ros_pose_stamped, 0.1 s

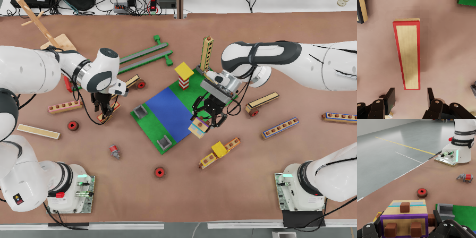R 197 -63 209, -65 56 -51, 68 73 -6, 75. L 307 401 79, -35 35 -87, -70 -71 -1, 53. Camera -87 15 1036, 35 1 -94, -1 -100 -1
right_pose: {position: {x: 0.1965, y: -0.0631, z: 0.2092}, orientation: {x: -0.335, y: -0.802, z: -0.156, w: 0.469}}
right_gripper: {position: 0.0751}
left_pose: {position: {x: 0.3068, y: 0.4014, z: 0.0787}, orientation: {x: -0.895, y: 0.366, z: 0.235, w: 0.099}}
left_gripper: {position: 0.0532}

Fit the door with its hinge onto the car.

right_pose: {position: {x: 0.1967, y: -0.0632, z: 0.2093}, orientation: {x: -0.335, y: -0.802, z: -0.156, w: 0.469}}
right_gripper: {position: 0.0355}
left_pose: {position: {x: 0.3120, y: 0.3996, z: 0.0648}, orientation: {x: -0.892, y: 0.369, z: 0.241, w: 0.100}}
left_gripper: {position: 0.0537}
